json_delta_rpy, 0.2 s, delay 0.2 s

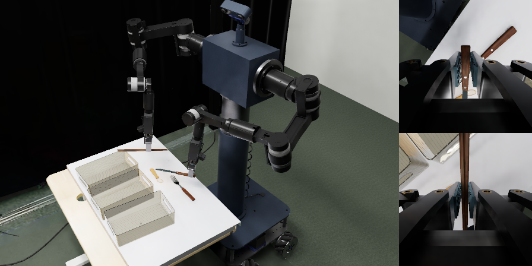R 443 -188 125, 6 -5 -100, -60 -80 0, 10. L 360 48 78, 8 -11 -99, 79 61 0, 14. Base. Camera 1212 1194 1280, -51 -65 -56, -79 62 0

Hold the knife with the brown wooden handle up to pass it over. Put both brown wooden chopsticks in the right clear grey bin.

{"right": {"position": {"x": 46.1, "y": -12.6, "z": -2.0}, "rotation": {"roll": -0.1, "pitch": 0.0, "yaw": 3.1}, "grip": 0.00}, "left": {"position": {"x": -2.3, "y": -22.1, "z": 3.2}, "rotation": {"roll": -0.1, "pitch": 0.0, "yaw": 2.5}, "grip": 0.00}, "base": {"forward": 0.0, "left": 0.0, "turn_left": -0.2}}
